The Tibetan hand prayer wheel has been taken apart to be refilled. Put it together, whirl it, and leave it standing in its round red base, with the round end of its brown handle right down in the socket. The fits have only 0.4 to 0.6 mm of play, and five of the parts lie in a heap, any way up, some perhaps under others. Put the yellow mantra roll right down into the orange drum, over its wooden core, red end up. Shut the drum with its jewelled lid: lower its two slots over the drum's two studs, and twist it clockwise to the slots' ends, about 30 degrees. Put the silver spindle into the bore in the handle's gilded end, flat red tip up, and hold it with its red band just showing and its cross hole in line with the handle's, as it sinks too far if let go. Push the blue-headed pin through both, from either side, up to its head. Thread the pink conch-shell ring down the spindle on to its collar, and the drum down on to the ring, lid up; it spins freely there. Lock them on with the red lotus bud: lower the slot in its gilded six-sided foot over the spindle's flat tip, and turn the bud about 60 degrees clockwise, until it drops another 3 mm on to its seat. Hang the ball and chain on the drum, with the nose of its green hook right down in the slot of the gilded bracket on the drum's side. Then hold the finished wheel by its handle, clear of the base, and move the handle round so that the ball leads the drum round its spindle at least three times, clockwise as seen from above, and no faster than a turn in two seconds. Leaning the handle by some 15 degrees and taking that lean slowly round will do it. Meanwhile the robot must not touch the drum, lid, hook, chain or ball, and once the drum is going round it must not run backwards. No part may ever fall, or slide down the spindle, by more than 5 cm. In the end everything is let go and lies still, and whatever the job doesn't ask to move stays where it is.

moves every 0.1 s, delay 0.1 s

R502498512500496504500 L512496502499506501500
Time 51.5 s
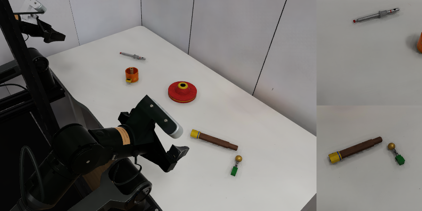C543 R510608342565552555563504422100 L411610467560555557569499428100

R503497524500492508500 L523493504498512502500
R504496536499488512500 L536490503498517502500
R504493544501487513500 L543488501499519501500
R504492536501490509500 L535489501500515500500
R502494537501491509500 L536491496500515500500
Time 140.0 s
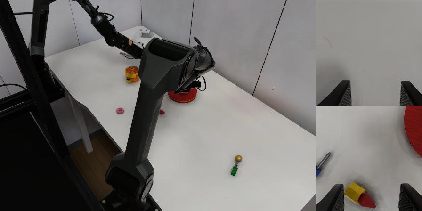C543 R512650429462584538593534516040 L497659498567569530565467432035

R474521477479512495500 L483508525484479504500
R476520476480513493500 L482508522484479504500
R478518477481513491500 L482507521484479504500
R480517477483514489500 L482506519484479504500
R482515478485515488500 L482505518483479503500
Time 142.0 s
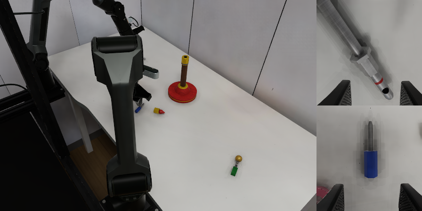C543 R482658424513596523585501448040 L475661520530595511578469554035

R500504500 L488501504481481502500
R499502501 L488500504481482502500
L491500501486487501500
L492499500488488501500
L493499500488488501500
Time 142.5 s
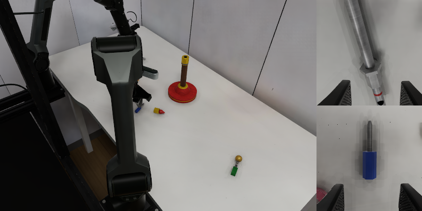C543 R482660424515596522586499450040 L471661523527596499562483576035

L493498501487488501500
L492497500486488501500
L491497500486488500500
L493497499489491500500
L496498497492495500500
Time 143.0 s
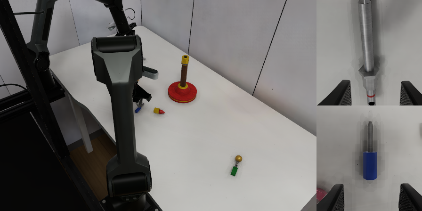C543 R482660424514596522586499450040 L469660525528596491549494587035

L498499496495498500500
L498499496497499500500
L498499496
L498499496
L499499496
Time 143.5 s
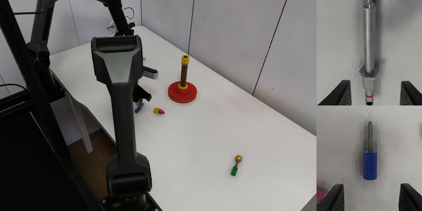C543 R482660424514596522586499450040 L469660525528595488546497589035

L499499497
L499499498
hold
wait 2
R502508501500500500493 L502507498500500500495
R504515502500501500493 L505514497500501500495
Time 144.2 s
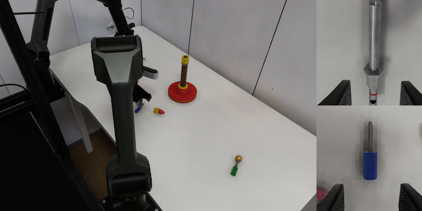C543 R482660424514596523586499450039 L469660524528595487546499589034

R504520502 L506520498
R505521501 L506522499
R505518499 L506520499
R505516498 L505517499
R505514496 L505515499
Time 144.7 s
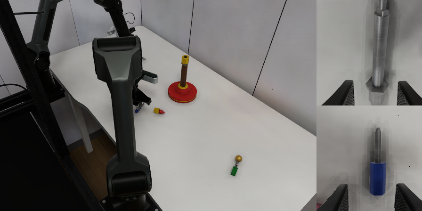C543 R482666427514596524586500450034 L469666523528595485545501589031

R505513496 L505513499
R505512496 L505512499
R505512496 L505512498
R505512495 L505513498
R505510495 L504511499
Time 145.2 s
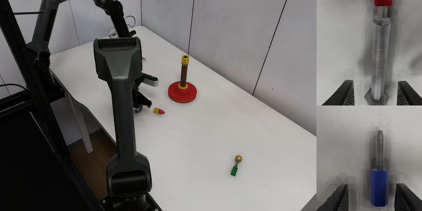C543 R482670427514596524586500450034 L470669523528595485545500589031

R505507495 L504508499
R504505494 L503505499
R504504494 L503504499
R504504494 L503504499
R504504494 L503504499
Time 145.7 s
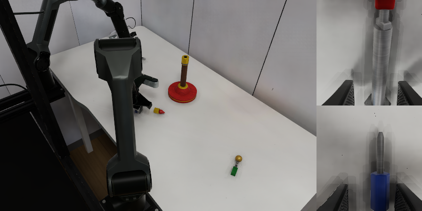C543 R482671427514596524586500449034 L470671523528595485545500589031

R504504495 L502503500
R502502497 L501503500
R501501498
hold
hold
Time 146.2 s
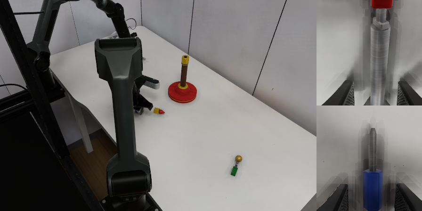C543 R483672426515596523586499449034 L471672523528595486546500589031

hold
R500501499499500500490 L500500500500500500490
R500501499499500500490 L500500500500500500490
R500500499499500500481 L500500500500500500482
R501500499499500500483 L500500500500500500484
R500500499500500500487 L500500500500500500488
R500500499500500500489 L500500500500500500491
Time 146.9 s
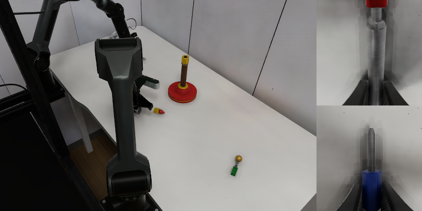C543 R483672426514596523586499449013 L471672523528595486546500589010

R500500499500500500494 L500500500500500500495
R500500499500500500494 L500500500500500500495
R500500499500500500494 L500500500500500500495
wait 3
R508494507503495499490 L500491500
R516488514507490497490 L500482500
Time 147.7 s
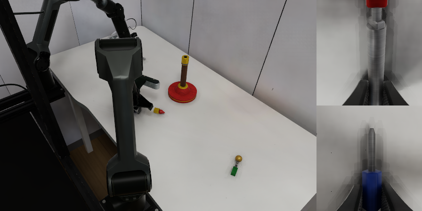C543 R483672426514596523586499450013 L471672523528595486546500589010

R525480522511484495490 L501476502504502500491
R528473529515480494490 L502472506508505501491
R518475526513485496490 L502478506507504501491
R518473525514484495490 L504483509510507501491
R521470525514483493490 L505486512514510501491
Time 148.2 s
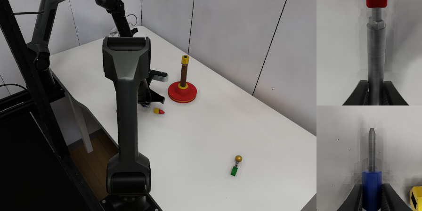C543 R493667431514593535594499465013 L471667523527596490550495586010

R525465526516479490490 L509484516519513501491
R528461526517479489490 L512483519522515500491
R527460524517479488490 L513481518523515500491
R525459522517479487490 L514481516522516500491
R524458519516480486490 L516479515522516500491
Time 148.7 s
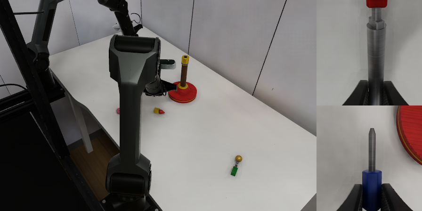C543 R504658438513584553599492488013 L475663528525597507565478573010

R523458517516480485490 L517477515522516500491
R523458514515481484490 L519475513522516499491
R522457512515481483490 L521474512521517498491
R520457510515482482490 L523472510521518498491
R519457508515482482490 L524470508521518498491
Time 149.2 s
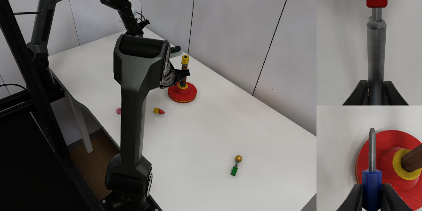C543 R515646441513572569596473510013 L482658532529592526579462549010

R518457506515483481490 L525469506521518497491
R518456505515484482490 L526467504521518497491
R516456503514484480490 L527466501521518496491
R514457502514484479490 L528465499521518496491
R514460503513484479490 L529464496520518496491
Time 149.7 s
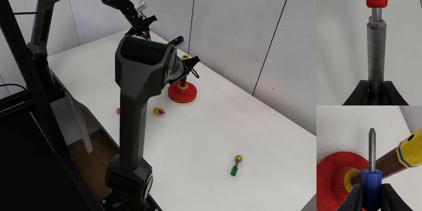C543 R523634441512558581583449524013 L492649532539583539586451517010

R514462505513484478490 L530464494520519496491
R513466506512485480490 L528465492519518496491
R511469508511487481490 L525467491517516496491
R509472508509489484490 L521470492514514496491
R505476509508492489490 L514476496510509496491
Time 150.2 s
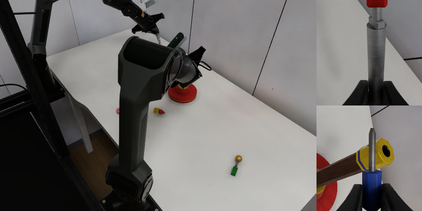C543 R529626440509546588562428531013 L503640529552572545584448486010

R504477509507493491490 L511479497508507496491
R504479508507494492490 L510480496508506497491
R505480508507494492490 L510479495507506497491
R505482508506495492490 L510479495506506496491
R504482508506495493490 L509480496506506496491
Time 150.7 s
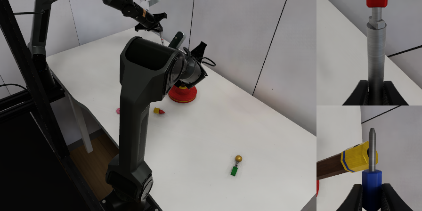C543 R531622441507542591551421532013 L507637526557568546582449473010

R504483508506496494490 L509481497506505496491
R504483508506496494490 L509482496506504496491
R504484507506496494490 L508482496505504497491
R503484507505496495490 L506483498504503497491
R501485507505497497490 L504484500503502497491
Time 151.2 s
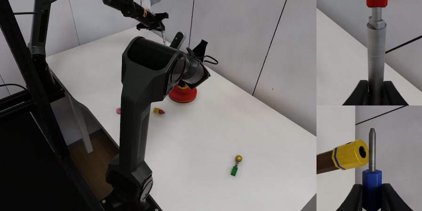C543 R532621441506539592545417532013 L509635525561565546579450466010

R500486507504498498490 L504485501502501497491
R500487507504498499490 L503485501502501497491
R501487507504499499490 L503485501502501497491
R500489506504499499490 L503485502502500496491
R500494504 L503487502502500497491
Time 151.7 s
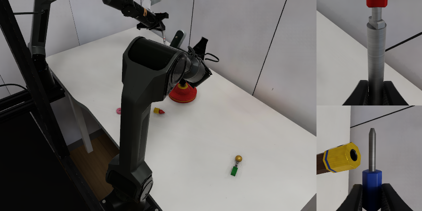C543 R532619442505537593543415531013 L510634524562565545579450464010

R501497502 L503491501
R501498501 L502494501
L501497501
hold
hold
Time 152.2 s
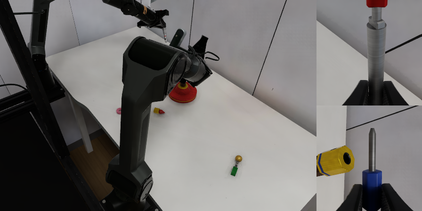C543 R533618443505535593542414530013 L510631525563563546578448464010

hold
R505495499502496493490 L509492491505506499491
R511491498504492486490 L517483482510513497491
R513488497506489481490 L524477473514517496491
R512488496506488478490 L525475469515519496491
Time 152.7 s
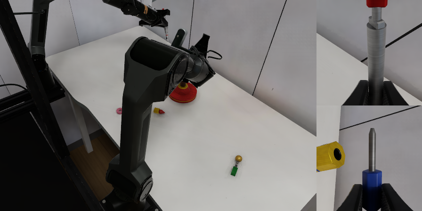C543 R535615443504532595535411528013 L514628522568558545573449455010

R506493497503491485490 L515487477510513498491
R504495497503492486490 L513489476510513499491
R505495496503493486490 L513489474511514499491
R503497497502494489490 L510493479509512500491
R501499498501496493490 L511490474510513499491
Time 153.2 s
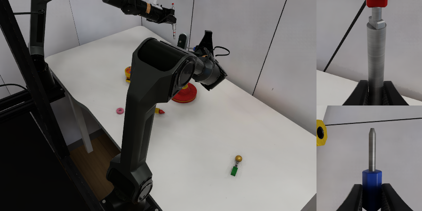C543 R539611441499525597512404525013 L522619512579548538559455433010

R499502499500498497490 L512489470511515498491
R498503499 L509492475508512499491
R498503499 L509491471509513498491
R498503499 L509490467510514498491
R498503499 L507493473508512499491
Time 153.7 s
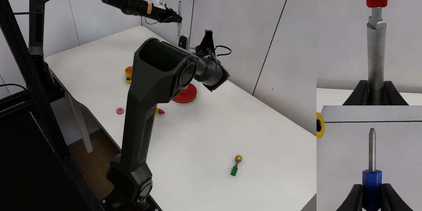C543 R540611441499523597507403524013 L527613501587540528543463418010

R499503499 L507492470508513498491
R499502500 L507491466509515498491
R499502500 L505494471507512498491
L504493467508513498491
L503493464509514498491
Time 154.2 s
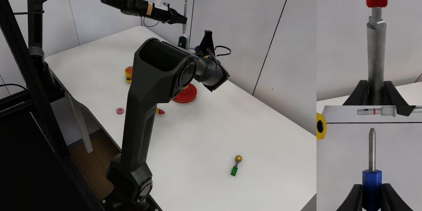C543 R539611441498524597506403524013 L531607489593533515525472407010

L502496470508512499491
L501495467509514499491
L501495463509515498491
L500497469507513499491
L498497465507513498491
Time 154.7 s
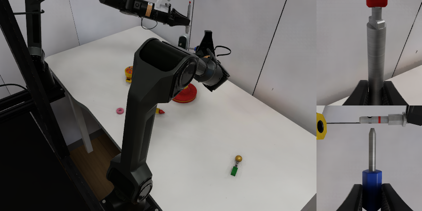C543 R539611441498524597506403524013 L533603475596528500504484401010

L497498465508514498491
L497499470507512499491
L496500472507511499491
L495501475506509499491
L495502478505508499491
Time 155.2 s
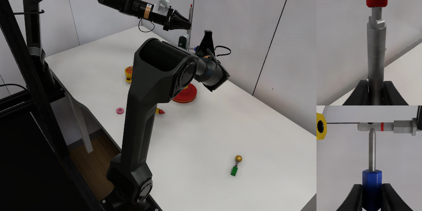C543 R539611441498524597506403524013 L533600462595526485486494401010

L496503483503507500491
L497505487502505500491
L497507490502504501491
L497508490501503501491
L498508493501503501491
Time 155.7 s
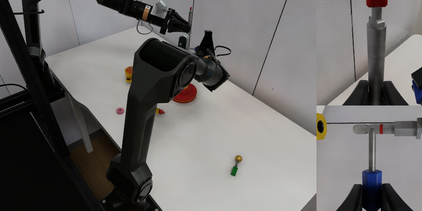C543 R539611441498524597507403524013 L532600455594525477477499403010

L498511495
L499513498
L499516499
L500514500
L500512501
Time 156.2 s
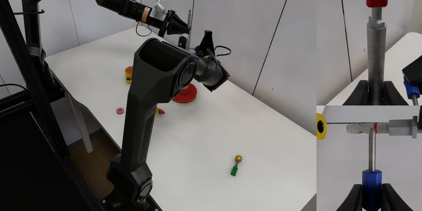C543 R539611441498524597507403524013 L531601453594524475474502404010

L500511501
L500511501
L500511501
L501511501
L501509501
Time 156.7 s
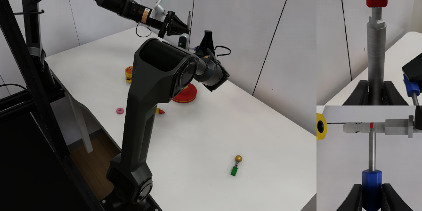C543 R539611441498524597507403524013 L531602453594525475474501403010

L500506501
L500503500
hold
hold
hold
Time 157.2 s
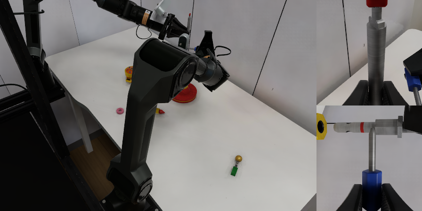C543 R539611441498524597507403524013 L531604453593526475475499403010

L500503501
L500506501
L500507501
L500507501
L500507502
L500504501
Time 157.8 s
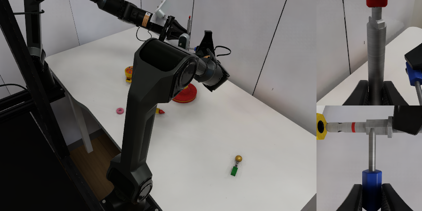C543 R539611441498524597507403524013 L531606453593526475475500403010

L499502502
L499500502
hold
L500499502
L500499502
L500499502
L500499502
hold
L500499502
L500500502500499500491
hold
